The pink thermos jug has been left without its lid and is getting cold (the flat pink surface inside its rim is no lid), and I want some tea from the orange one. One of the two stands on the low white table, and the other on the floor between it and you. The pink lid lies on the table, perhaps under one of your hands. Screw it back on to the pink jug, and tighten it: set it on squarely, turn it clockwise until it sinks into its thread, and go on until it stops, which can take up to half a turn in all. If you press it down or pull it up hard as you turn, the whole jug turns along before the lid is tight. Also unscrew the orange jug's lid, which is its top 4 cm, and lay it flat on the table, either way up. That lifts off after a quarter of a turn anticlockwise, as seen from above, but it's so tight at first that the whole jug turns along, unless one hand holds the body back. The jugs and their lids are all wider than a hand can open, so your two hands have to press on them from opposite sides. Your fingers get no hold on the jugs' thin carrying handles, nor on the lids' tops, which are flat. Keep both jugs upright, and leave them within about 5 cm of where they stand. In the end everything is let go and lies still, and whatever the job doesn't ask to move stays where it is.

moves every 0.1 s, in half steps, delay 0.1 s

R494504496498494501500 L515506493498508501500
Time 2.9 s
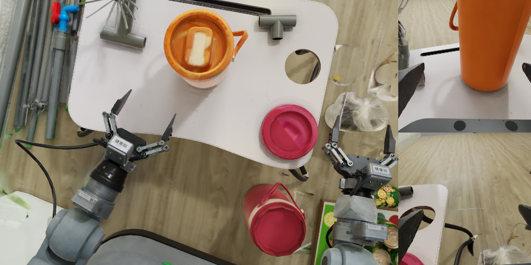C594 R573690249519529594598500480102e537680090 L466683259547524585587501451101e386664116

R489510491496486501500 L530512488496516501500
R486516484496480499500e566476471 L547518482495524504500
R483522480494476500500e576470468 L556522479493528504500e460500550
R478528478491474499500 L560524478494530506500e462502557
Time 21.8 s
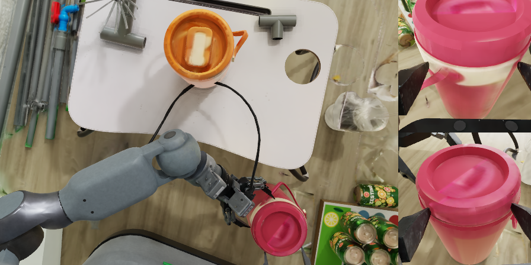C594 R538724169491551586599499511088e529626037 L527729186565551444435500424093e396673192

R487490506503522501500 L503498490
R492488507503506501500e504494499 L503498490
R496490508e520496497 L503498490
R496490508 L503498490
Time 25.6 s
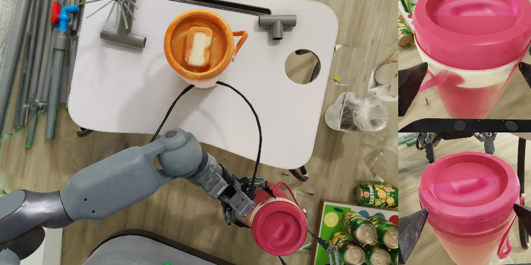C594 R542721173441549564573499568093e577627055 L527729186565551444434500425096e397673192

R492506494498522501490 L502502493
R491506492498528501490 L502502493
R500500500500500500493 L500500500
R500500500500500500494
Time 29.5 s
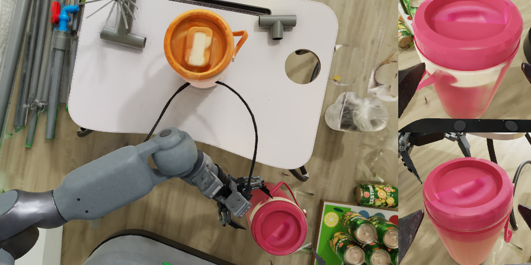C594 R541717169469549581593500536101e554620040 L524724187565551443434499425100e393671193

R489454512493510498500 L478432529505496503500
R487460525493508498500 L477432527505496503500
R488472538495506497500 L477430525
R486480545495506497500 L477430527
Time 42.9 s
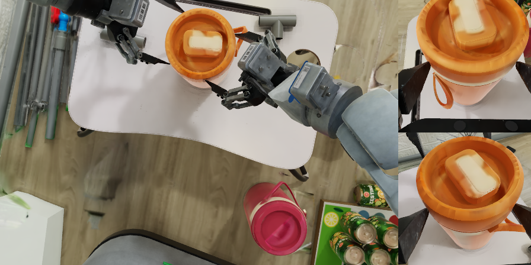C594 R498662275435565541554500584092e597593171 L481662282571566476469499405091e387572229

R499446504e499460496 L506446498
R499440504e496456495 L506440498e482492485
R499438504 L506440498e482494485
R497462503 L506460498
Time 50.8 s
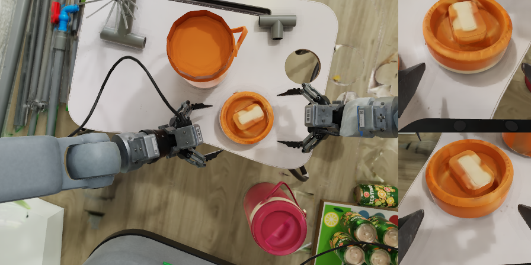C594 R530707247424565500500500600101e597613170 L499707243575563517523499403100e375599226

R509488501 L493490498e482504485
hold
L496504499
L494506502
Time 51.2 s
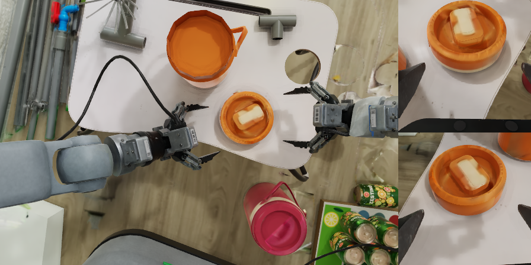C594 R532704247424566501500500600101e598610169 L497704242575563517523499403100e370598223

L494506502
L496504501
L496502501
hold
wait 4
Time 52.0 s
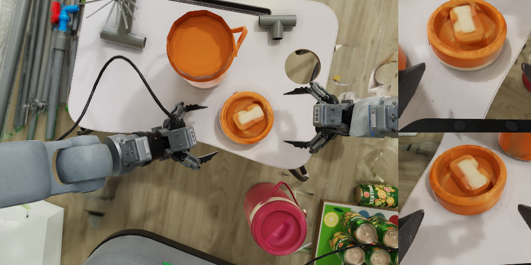C594 R532704247424566501500500600101e598610169 L497704242575564517523499403100e370598222

hold
hold
hold
hold
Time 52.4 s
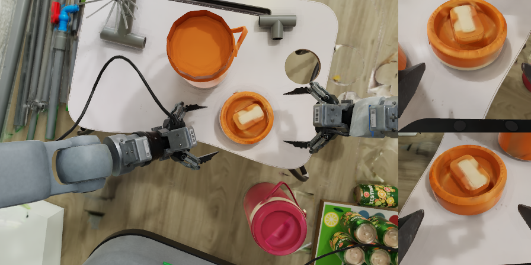C594 R532704247424566501500500600101e598610169 L497704242575564517523499403100e370598222

hold
hold
hold
hold
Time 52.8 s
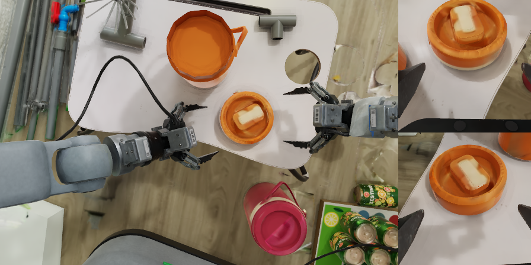C594 R532704247424566500500500600101e598610169 L497704242575564517523499403100e370598222

done
